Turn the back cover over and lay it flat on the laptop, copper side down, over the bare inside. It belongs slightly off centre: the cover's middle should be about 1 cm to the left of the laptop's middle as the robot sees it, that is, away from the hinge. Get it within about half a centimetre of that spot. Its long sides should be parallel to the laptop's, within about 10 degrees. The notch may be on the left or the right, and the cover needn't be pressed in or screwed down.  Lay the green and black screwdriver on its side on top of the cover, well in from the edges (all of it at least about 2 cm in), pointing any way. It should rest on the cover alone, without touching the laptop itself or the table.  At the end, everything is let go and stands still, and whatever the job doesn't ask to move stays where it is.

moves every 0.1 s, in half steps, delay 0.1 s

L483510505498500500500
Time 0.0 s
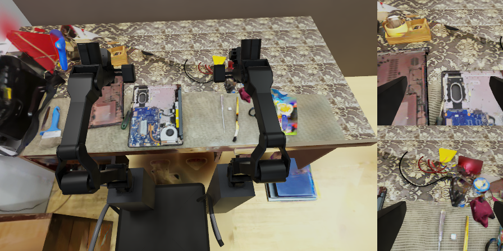C562 R544646391494568573600501507087 L430642387498562578600501502085

L463522508496498501500
L435540514492498499488
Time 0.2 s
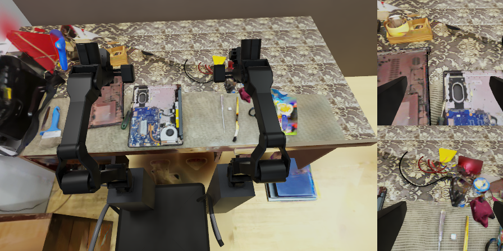C562 R544646391494568573600501507087 L428643387497563578600501503085

L418552519490498500488
L396564522488496498486
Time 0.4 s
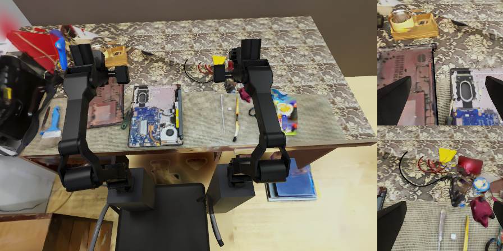C562 R544646391494568573600501507087 L421647388496565576600501504072

L385570526486494498494
L379572527486494498483
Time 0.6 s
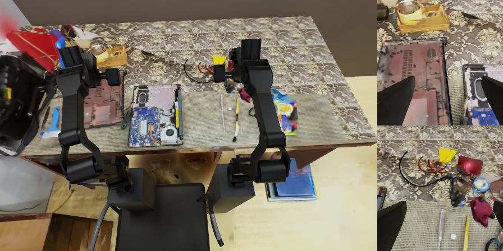C562 R544646391494568573600501507087 L406656391495570571600500506055

L379572529486496500500
L377570528486496500482
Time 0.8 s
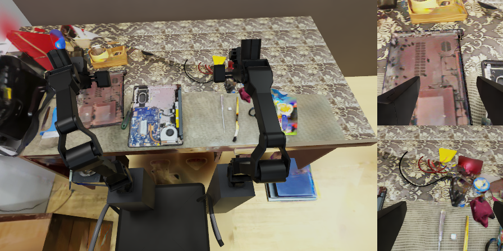C562 R544646391494568573600501507087 L394664393495574567600500508045

L375570528486494498495
L377568528486494500483
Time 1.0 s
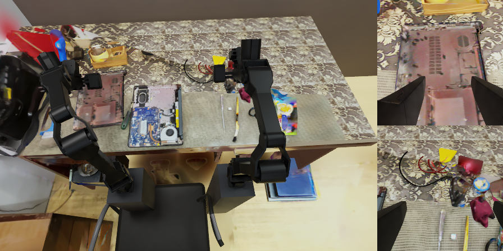C562 R544646391494568573600501507087 L382671396494577563600500510032

L379570527486496500500
L401580528488496500487
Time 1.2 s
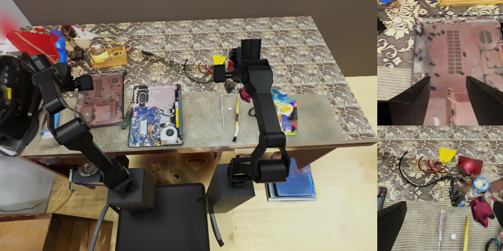C562 R544646391494568573600501507087 L373677398493580560599500511030

L419588527492496499500
L453592524496498499495
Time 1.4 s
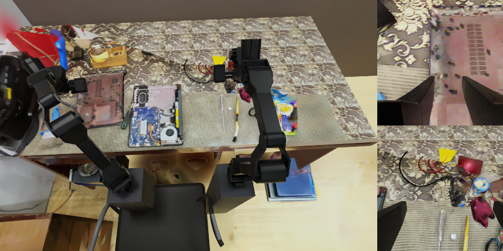C562 R544646391494568573600501507087 L363686400493582556599500512023

L475590518
L490568512
